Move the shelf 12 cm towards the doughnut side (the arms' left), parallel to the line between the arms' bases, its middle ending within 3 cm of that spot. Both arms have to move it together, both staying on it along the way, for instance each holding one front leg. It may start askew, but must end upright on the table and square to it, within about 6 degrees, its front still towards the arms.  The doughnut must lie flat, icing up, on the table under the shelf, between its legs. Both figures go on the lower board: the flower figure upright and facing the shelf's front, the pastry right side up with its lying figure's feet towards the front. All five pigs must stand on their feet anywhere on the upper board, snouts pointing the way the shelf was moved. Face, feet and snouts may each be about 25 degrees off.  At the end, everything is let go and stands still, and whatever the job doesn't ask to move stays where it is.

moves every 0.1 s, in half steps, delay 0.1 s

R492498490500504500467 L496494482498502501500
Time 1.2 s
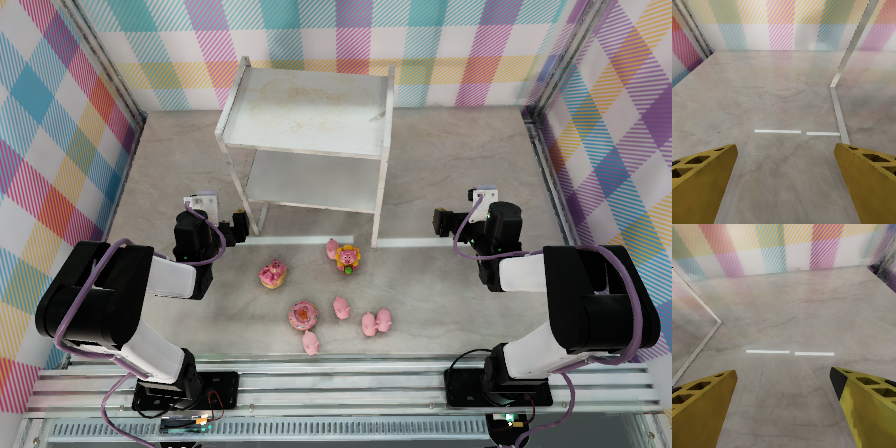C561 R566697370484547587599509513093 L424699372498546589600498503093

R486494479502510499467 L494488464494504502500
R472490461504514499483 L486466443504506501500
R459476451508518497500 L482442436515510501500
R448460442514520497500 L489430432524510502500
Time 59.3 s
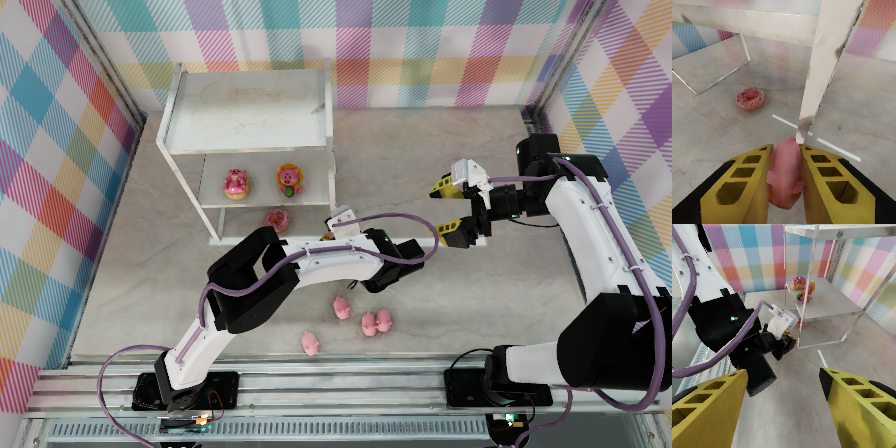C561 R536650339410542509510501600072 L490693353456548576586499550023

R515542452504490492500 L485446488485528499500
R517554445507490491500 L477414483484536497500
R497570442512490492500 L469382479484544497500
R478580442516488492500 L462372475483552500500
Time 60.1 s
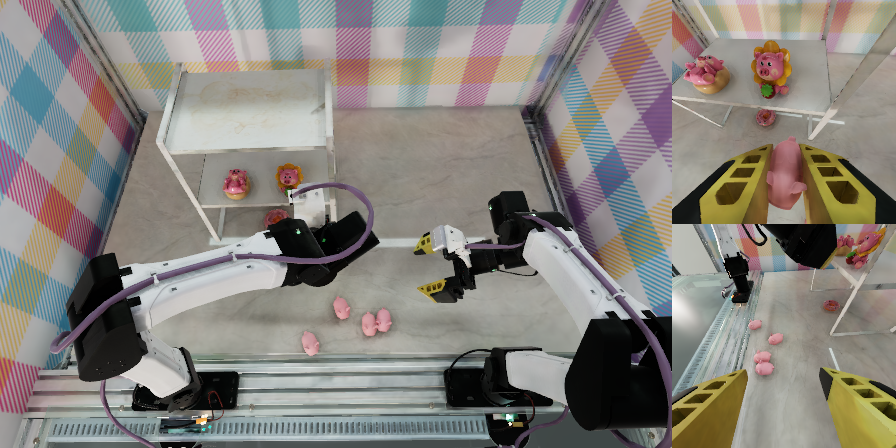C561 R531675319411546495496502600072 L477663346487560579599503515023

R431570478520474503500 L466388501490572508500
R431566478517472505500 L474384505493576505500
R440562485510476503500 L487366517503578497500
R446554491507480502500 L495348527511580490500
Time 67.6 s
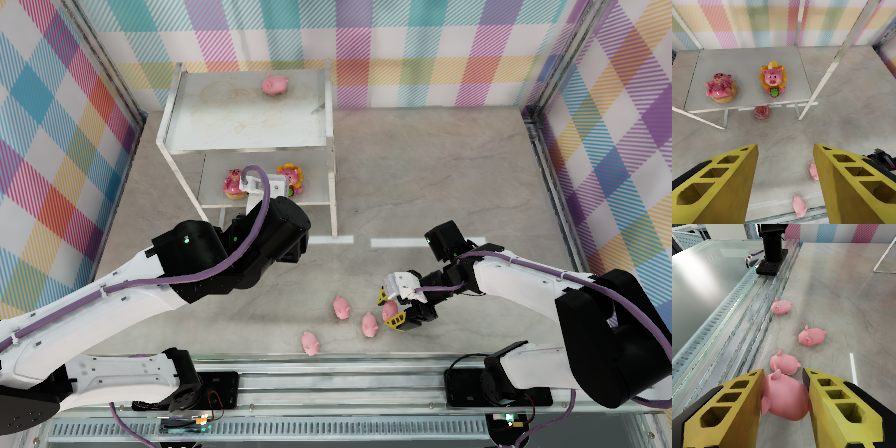C561 R517695307420554473471504596038 L471650334513567573599492490052

R498484505 L509614459513452502500
R498492501 L506610458518456502500
R498496501 L506606456520460503500
L504600458522464507500
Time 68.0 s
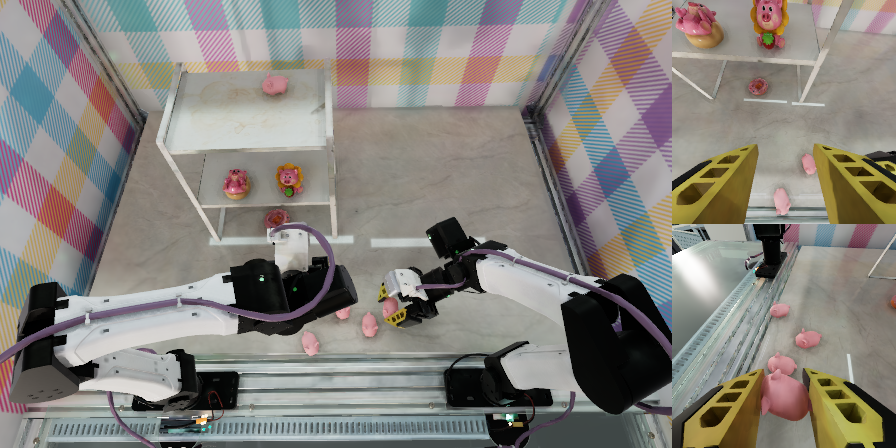C561 R517693308420554474471502596038 L478669323502569573599491506052

L501594460522470509500
L495582468524476513500
L492572471524482515500
L486554484523490517500
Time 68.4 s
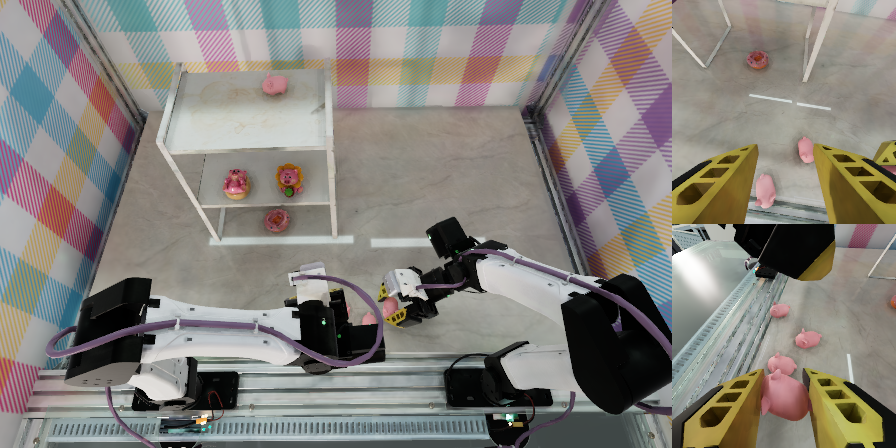C561 R517693308420554474471502596038 L484686312492567573598492518052

L485538493519498519500
L480514505519500517500
L479504512519500517500
L477502514519502517500
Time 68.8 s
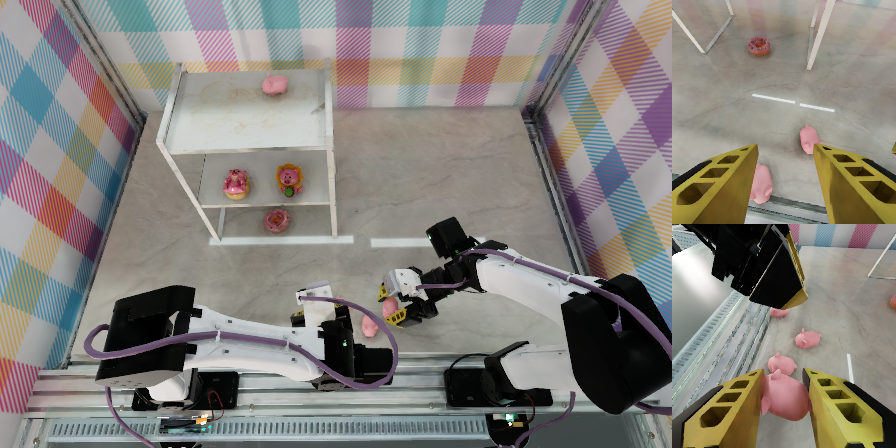C561 R517693308420553474471502596038 L485691309490567574598493519052

L477500514519502519500
L477500514519502519500
L476500515517502519500
L477498514517502517500
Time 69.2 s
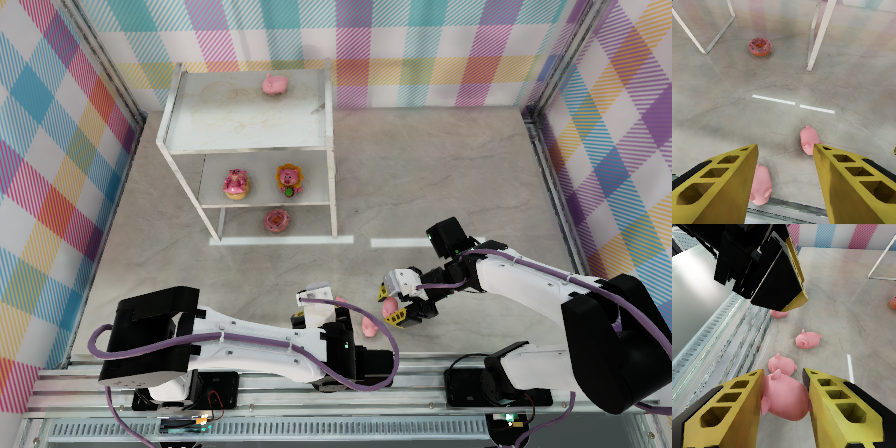C561 R517693308419553474471502596038 L485691310489565575598494520052

L479494514513502512500
L486494509510502509500
L491496505504502505500
L497498503
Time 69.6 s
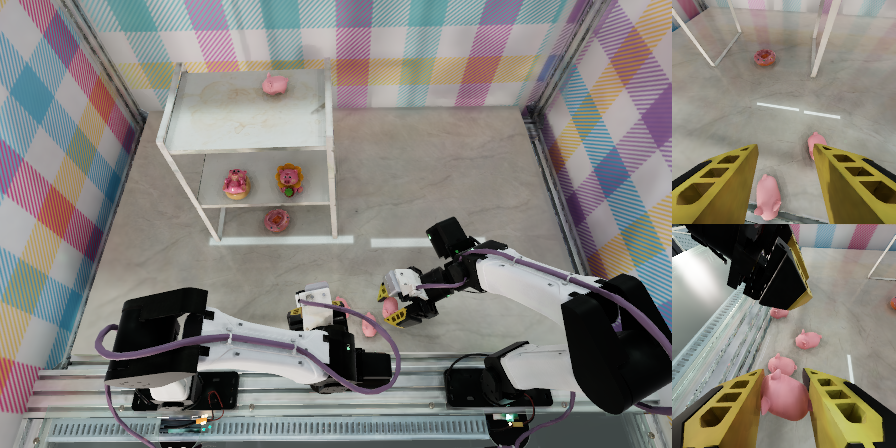C561 R517693308419553474471502596038 L482691311486560579598498519052

hold
hold
hold
R500486511494514496508 L507502483484500502500
R497470522488526489500 L513502466470498504500
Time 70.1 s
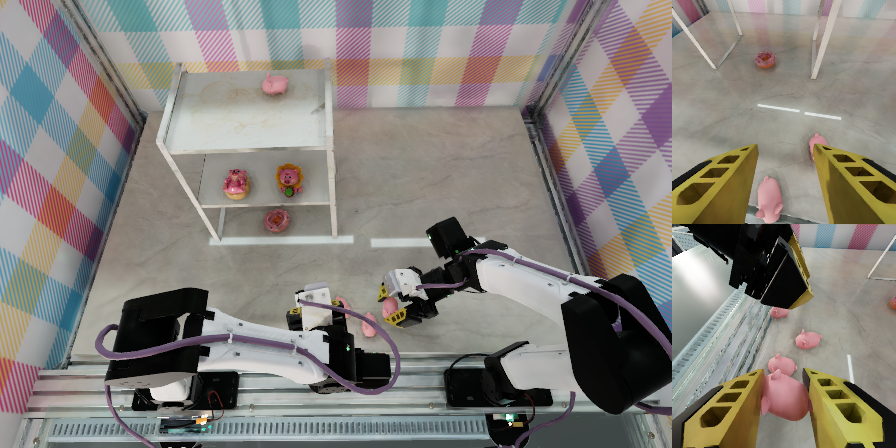C561 R517693308419553474471503596038 L482691311486560579598499519052

R495444540489540487500 L533494448460498501500
R494428555490548482500 L556486436456496496500
R490410569491560480500 L582488431469498496500
R489402578488568479500 L597494432480496498500
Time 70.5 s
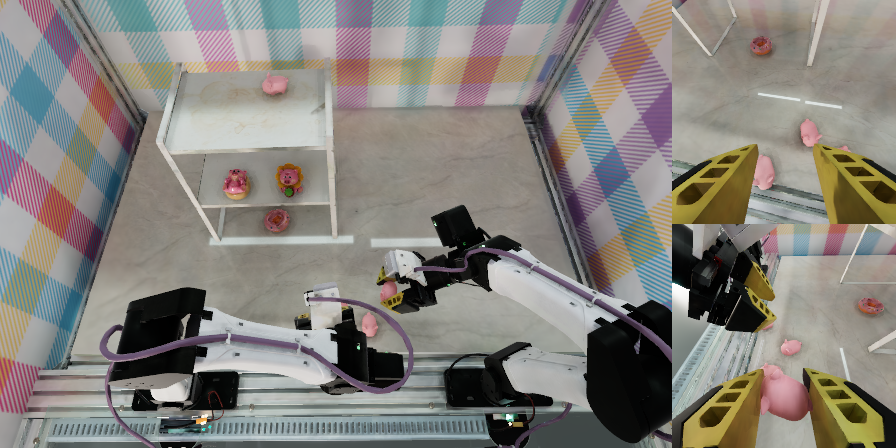C561 R515682315416553487487504599038 L488689306486570571598500519052

R478394582489574481500 L607512450503498497500
R470390589492578484500 L608526469520496497500
R459396589493578486500 L579542496529498498500
R455400590493580487500 L561546517534498499500
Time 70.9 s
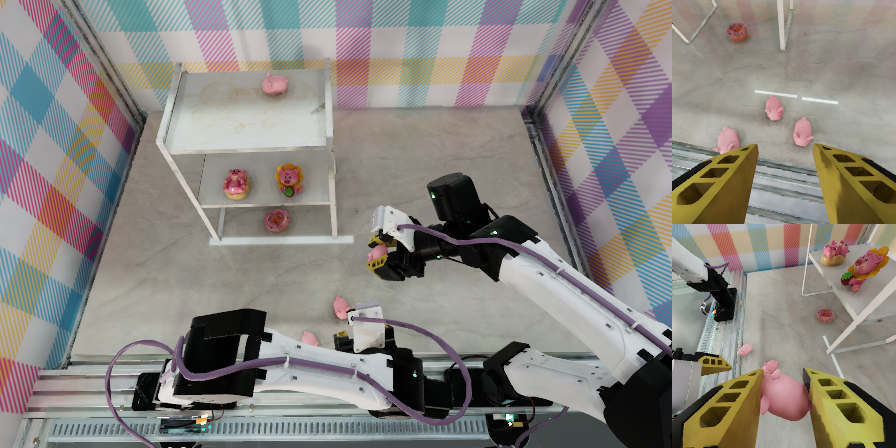C561 R507658327418556512517503598038 L508693298487567573599500517052

R450410592494580489500 L526536525523498498500
R446418593494580489500 L515524524511496496500
R443418592497580492500 L512508517504496492500
R439414591502578495500 L512504511501496491500
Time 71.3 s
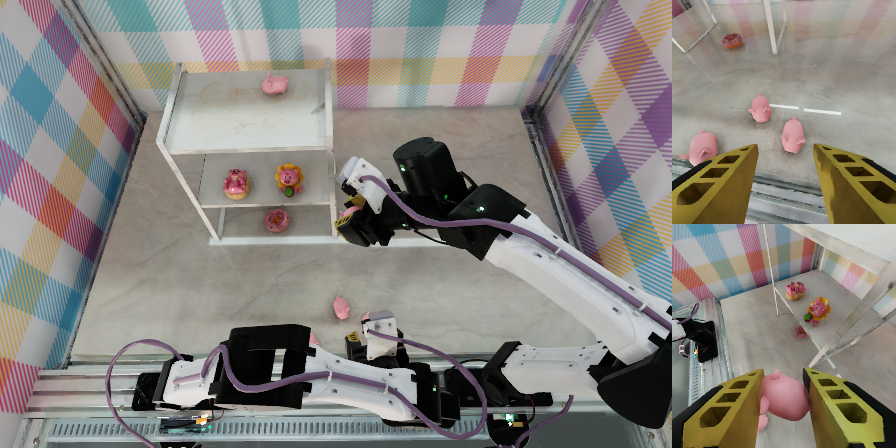C561 R493640337426558533543504590038 L509698300485559579599503516052

R435404593510574503500 L510506509501496491500
R434396595517570511500 L510506509499496492500
R439392598530566525500 L509506507499496492500
R443390596543564538500 L507506508500496494500
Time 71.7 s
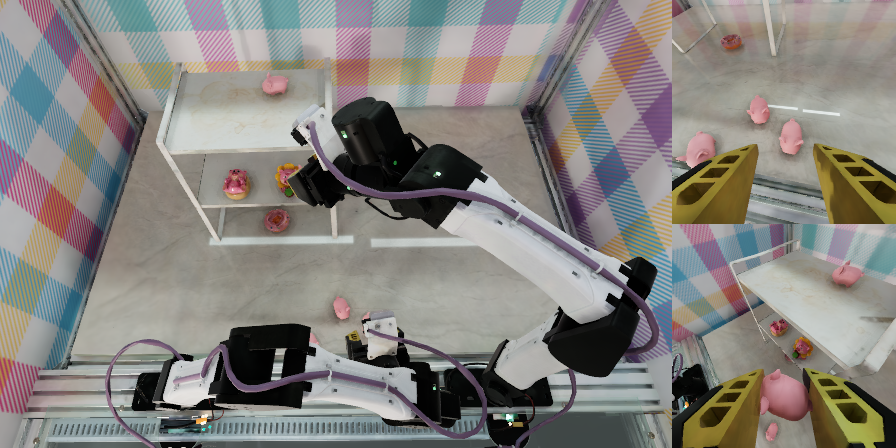C561 R477622348433551554564503577038 L509698301486559579599502517052

R452410599545562537500 L506506506500496494500
R453414608545560537500 L505504502
R478450620532558525500 L504504501
R505486623520556514500 L504504499
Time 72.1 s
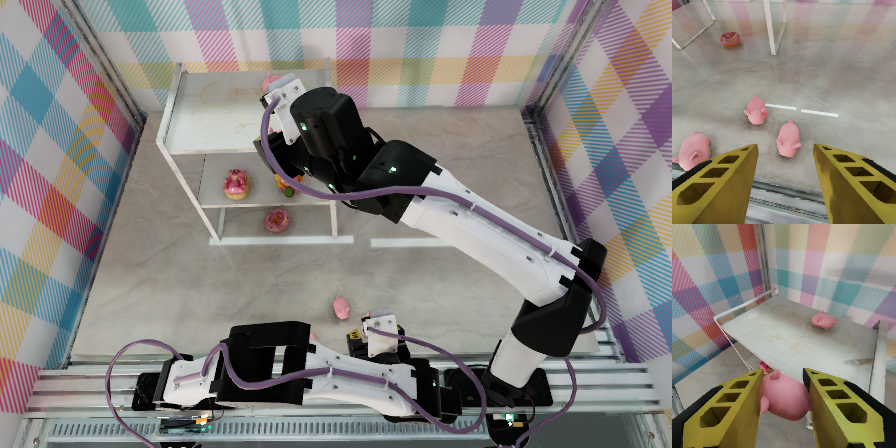C561 R467615360441533573577499563038 L510699302486559579598499518052

R520512618508552506500
R528522615503552503500
R516528600500546500500
R508538582495540498500
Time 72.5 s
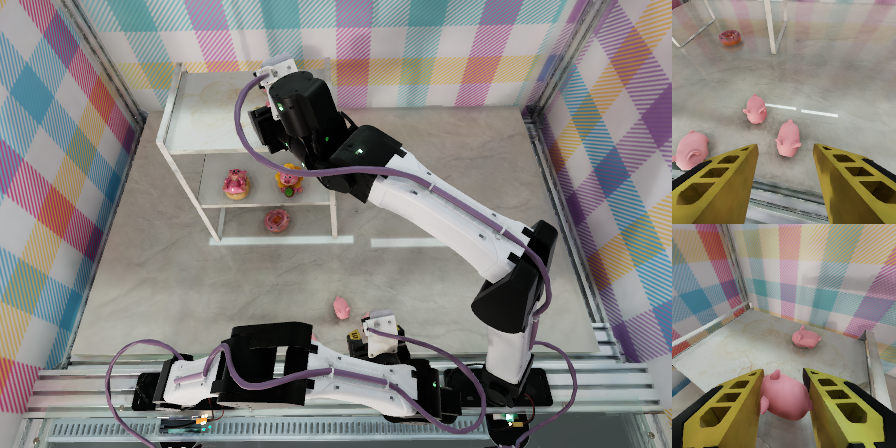C561 R467618374452532582586499551038 L510699302486559579598499518052

R504544560489530493500
R508548546487524492500
R514538535489520493500
R514526529495518498500
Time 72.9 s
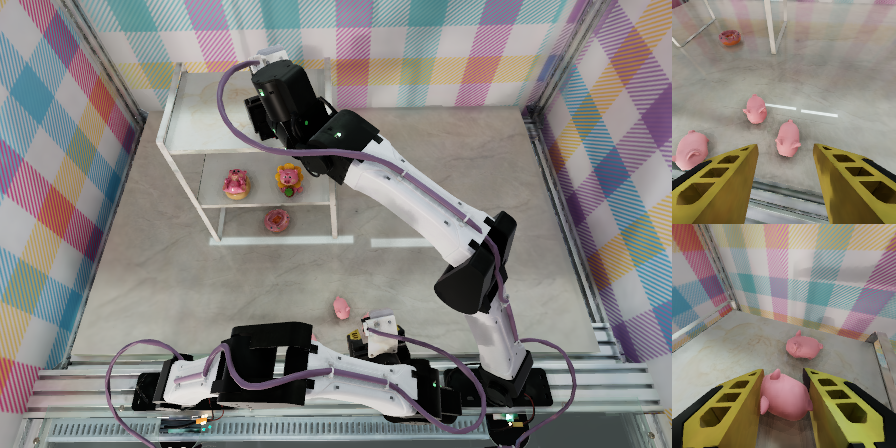C561 R464622382458537583589500545038 L510699302486559579598499518052

R514518523499516498500
R510514518500516500500
R509514518502516499500
R509512518502514499500
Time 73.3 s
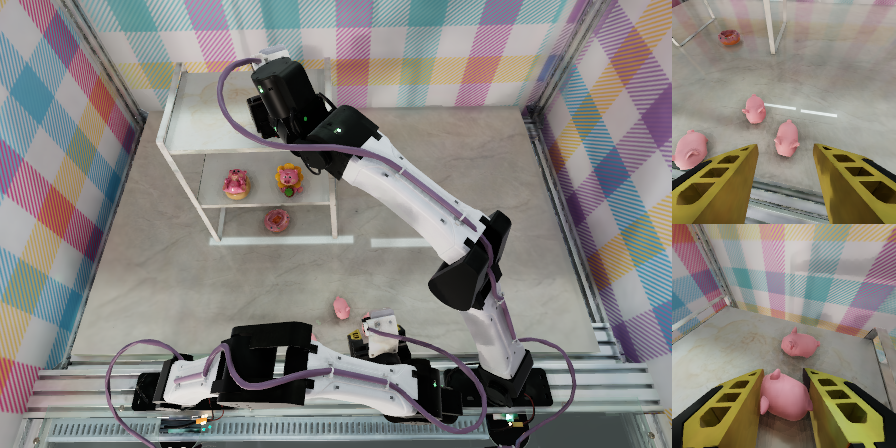C561 R465623382460539583590500544038 L510699302486559579598499518052

R509514518502514499500
R507514519502514499500
R509510518504514499500
R509504514504512499500
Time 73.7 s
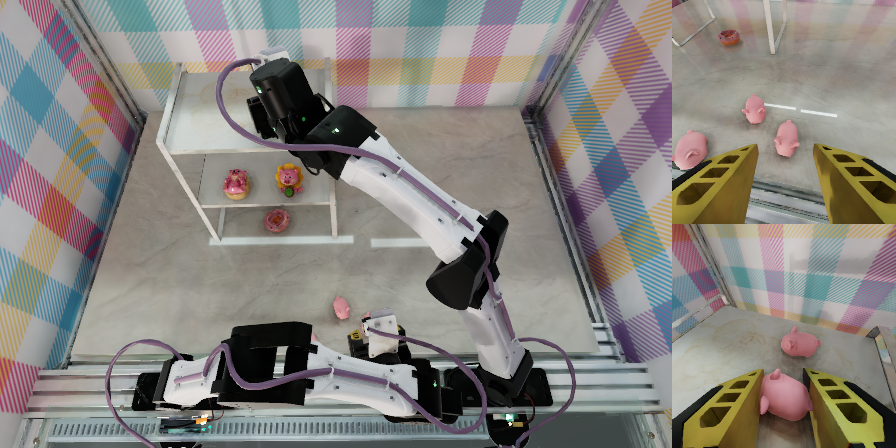C561 R465625384462540583591500542038 L510699302486559579598499518052

R510496509504510501500
R506494506503506501500
R501494504
R499496503
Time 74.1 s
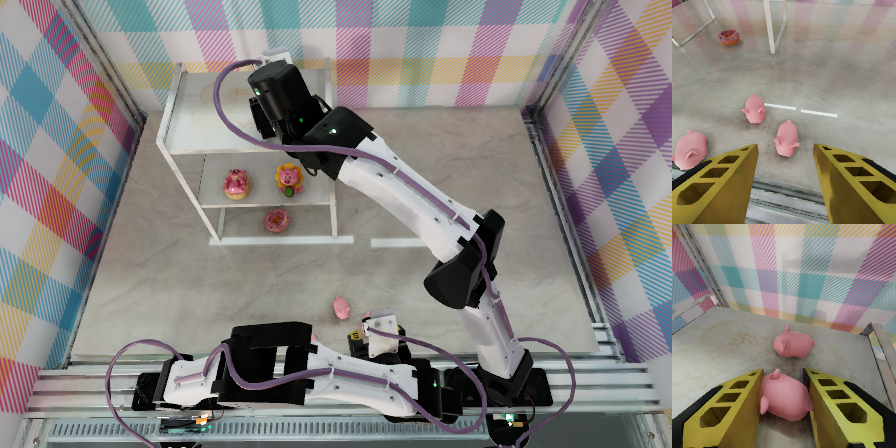C561 R466625385465539585592499538038 L510699302486559579598499518052

hold
hold
hold
R499500498500498500525 L509522520499502496500
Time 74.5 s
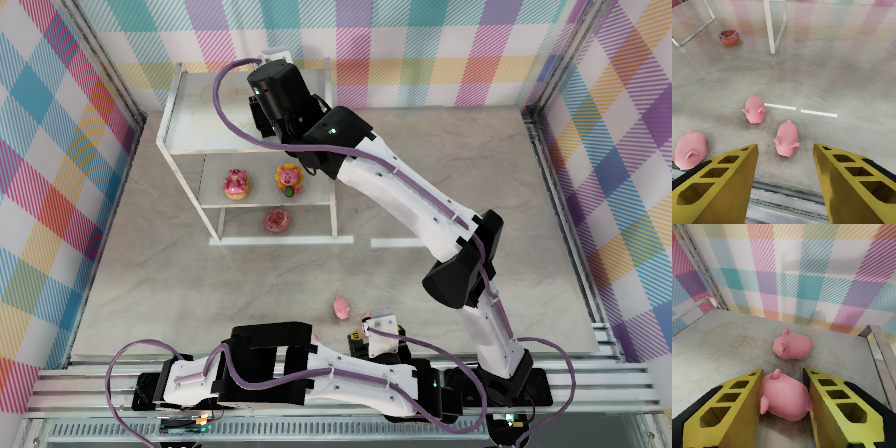C561 R466625385466539586593499538038 L510699302486559579598499518052

R499500498500498500525 L518546538499504492500
R499500498500498500514 L511560549500504494500
L496564550501504502500
L489554536502504506500
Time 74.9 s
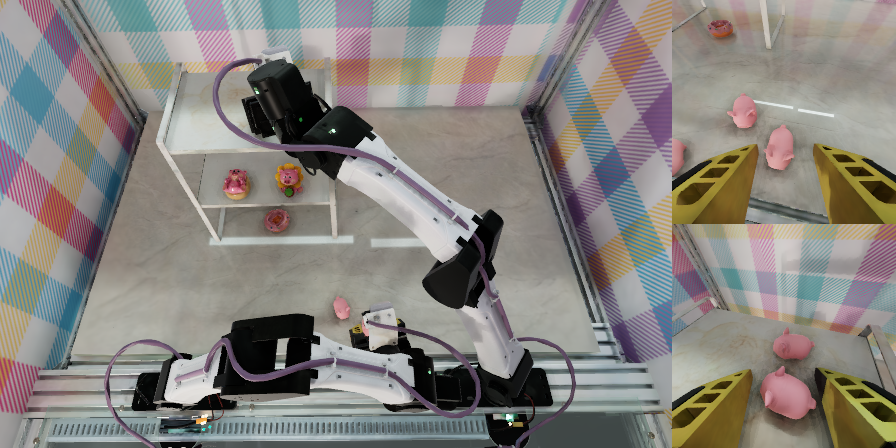C561 R466625385466539586593499538062 L511704306487561578598496519052

L486542522503504508500
R501482496508500506500 L489526512502504506494
R501460491519500510500 L493516509502504506494
R508442480521500512500 L494510508501504504488
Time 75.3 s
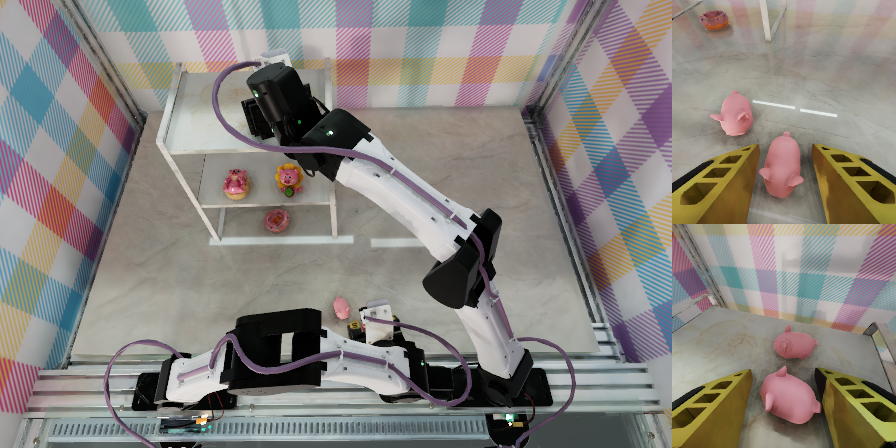C561 R465626386466538586593500537062 L510710309486561578598497519048

R517426471523500511500 L492508507501502504488
R520416459525500510500 L492508507501502504488
R518406449527498512500 L490508508502502506488
R516406437526486508500 L492506507501502504488
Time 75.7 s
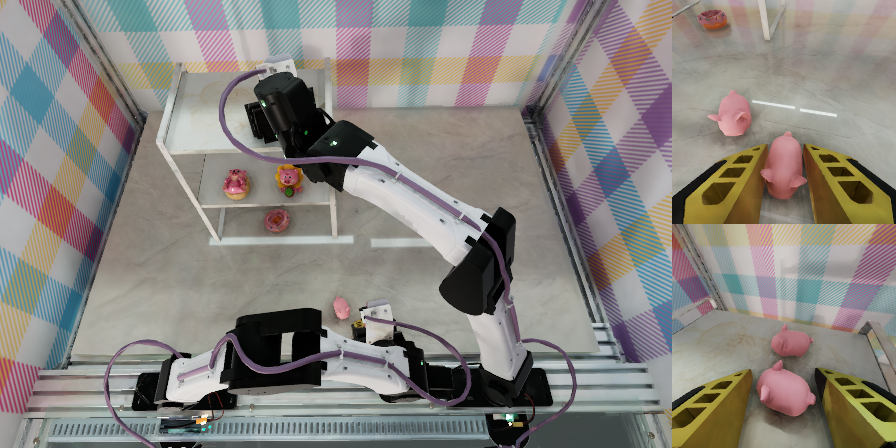C561 R467626384465533588593499537062 L510710310486560578598498519031

R517408433523476505500 L495504504501502502488
R518400436508466499500 L498502501501500502489
R510392437494456496500 L498500501500500500492
R535386420493446498500 L500498500500500500494
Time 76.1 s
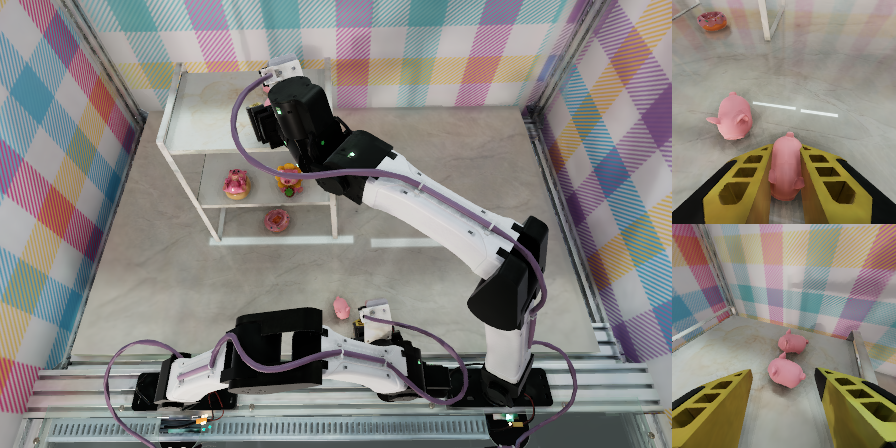C561 R469617377457527586589498546062 L509711310486560579598499518020

R565396401496440499500 L500498500500500500494
R591456383493436492500 L492484501499500504504
R599480370495432493500 L485470499501500508500
R597524366494430489500 L483438495500498511500
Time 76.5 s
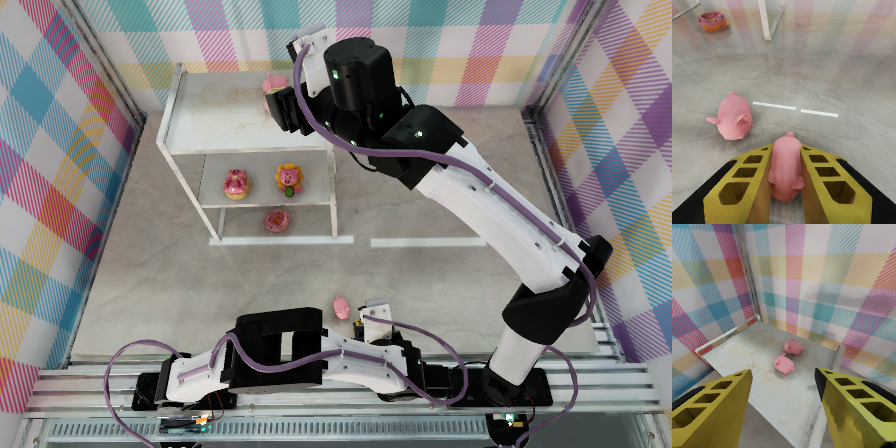C561 R483603364436529571574501567062 L509711310486560579598500518020

R592556370493430487500 L483406489500498511500
R577592386485434476500 L503394484499498498500
R564610397476438468500 L521388480499500485500
R535600420479438465500 L519412483500498483500
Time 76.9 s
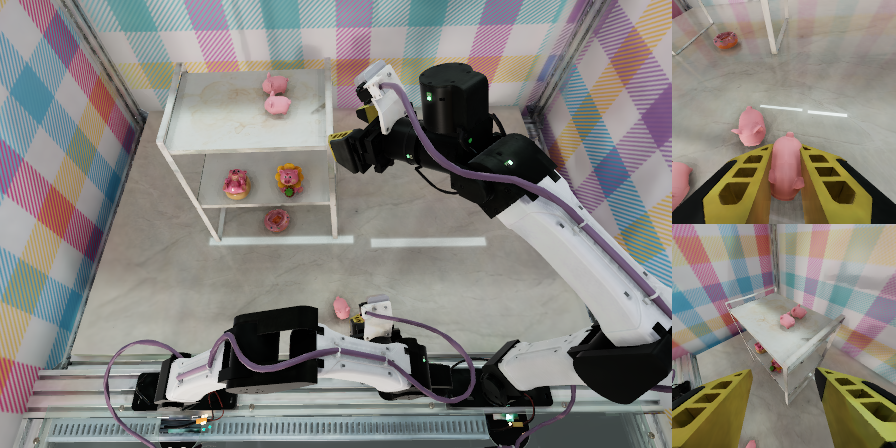C561 R499613353425537554558500581062 L508704310482558579598506518020

R521590433483440464500 L511436483499500485500
R506592449499436479500 L505456483499500490500
R496606465510430492500 L504462486499500490500
R495636474511430500500 L504462486499500490500
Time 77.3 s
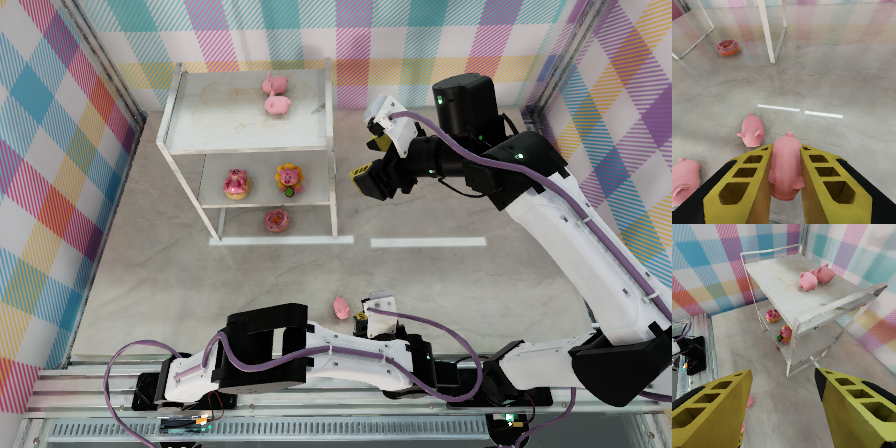C561 R505627348421552533538498592062 L509699310483559579598504518020

R492640477511430507500 L505462485499500490500
R487628481511432513500 L504466488499500490500
R488620483508438516500 L506478492499498492500
R488598485503448516500 L505492496
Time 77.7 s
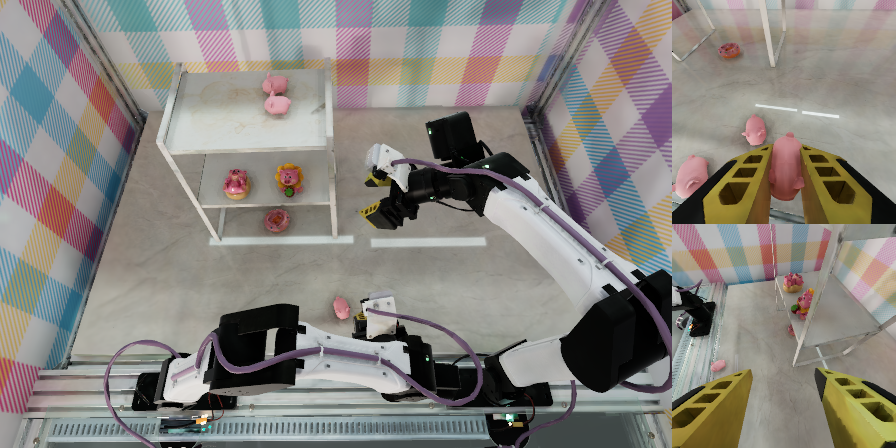C561 R507657348417555508510500600062 L509694309486559579598500518020

R488578485502458516500
R490552482498470513500 L499506498
R492542477493482511500 L499508498
R494520477493488509500 L499506498
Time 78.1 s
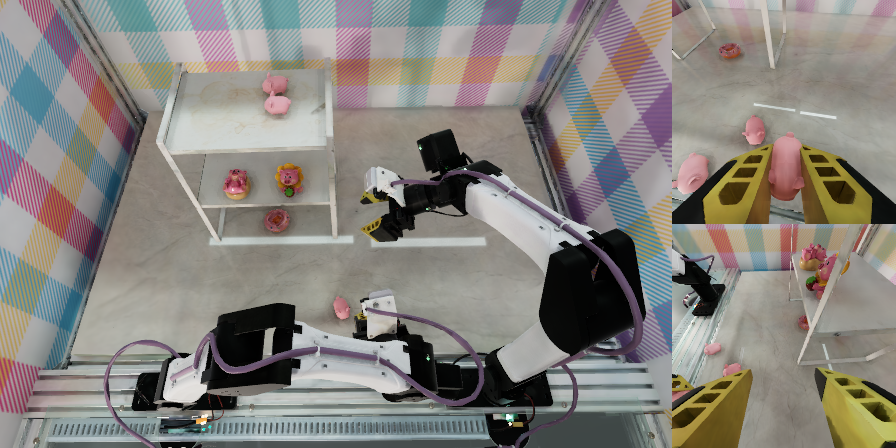C561 R507670348416553498497500600062 L510694309486559579598498519020

R495506479493490509500 L499506498
R493498481493490509500 L499506498
R493498479493490509500 L500506500
R493498479493490509500 L500506500
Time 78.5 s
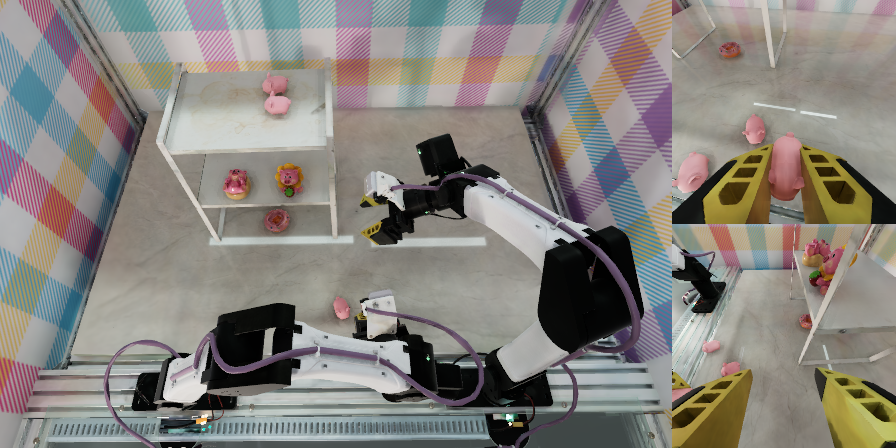C561 R507671348415553498497499600062 L510694308486560579598498519020

R495500479490492508500 L500504500
R495502480491492505500 L500504500
R498502484492494503500 L500504500
R500502487492496503500 L500504500
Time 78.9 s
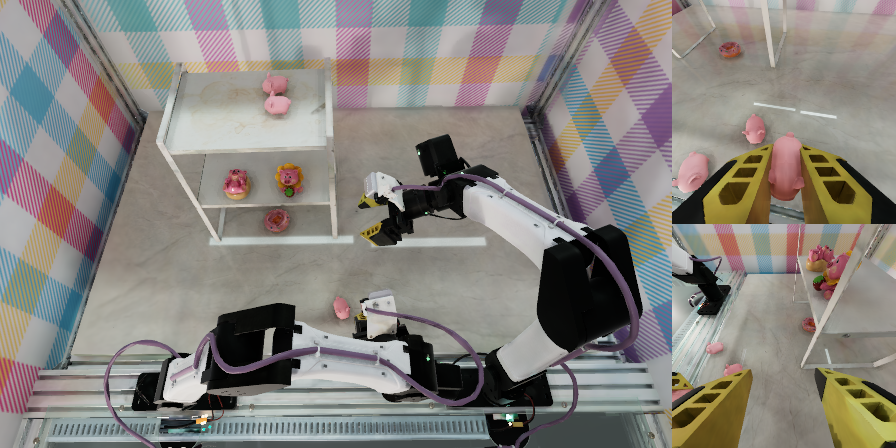C561 R507671347414550495494500600062 L510694308486560579598498519020

R500502489494498500500 L500504500
R502502493 L500504500
R501502497 L500504500
L500504500
